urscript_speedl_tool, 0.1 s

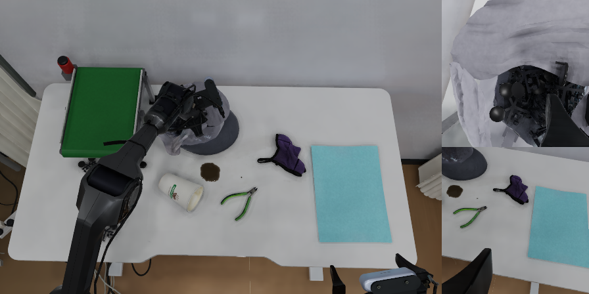R 281 761 48, -9 66 75, 98 -5 17, 125. L -77 934 465, 13 96 26, 38 19 -90, 27. Camera 1116, -1 93 37, 100 1 0

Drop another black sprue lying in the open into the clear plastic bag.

speedl(in_tool([0.000, 0.000, 0.000, 0.00, 0.00, 0.00]), a=5) # right
rq_move(0) # right
speedl(in_tool([0.000, 0.000, 0.000, 0.00, 0.00, 0.00]), a=5) # left
rq_move(198) # left
